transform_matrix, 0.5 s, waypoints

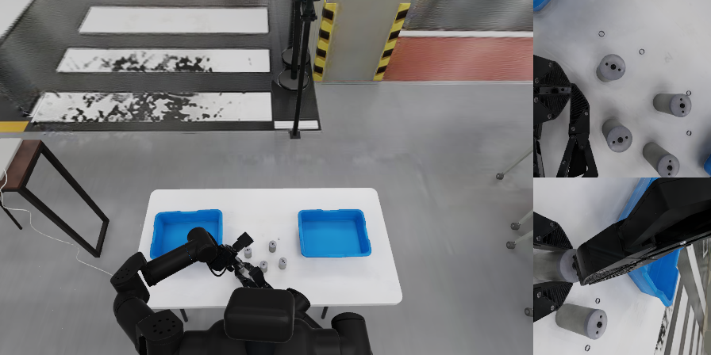R 388 88 40, 67 57 -47, 65 -76 0, 35. L 394 88 87, 23 -26 -94, -76 -65 0, 8. Camera -91 -1 1458, 56 -2 -83, -1 -100 1
right matrix: 0.356 0.647 0.675 0.388 0.302 -0.763 0.572 0.088 0.884 0.000 -0.467 0.040; gripper: 0.035
left matrix: 0.611 -0.758 0.229 0.394 -0.711 -0.653 -0.261 0.088 0.347 -0.004 -0.938 0.087; gripper: 0.008

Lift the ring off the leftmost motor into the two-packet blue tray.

right matrix: 0.355 0.648 0.674 0.388 0.303 -0.761 0.573 0.088 0.884 0.001 -0.467 0.040; gripper: 0.027
left matrix: 0.611 -0.757 0.229 0.393 -0.711 -0.653 -0.261 0.087 0.347 -0.004 -0.938 0.087; gripper: 0.019
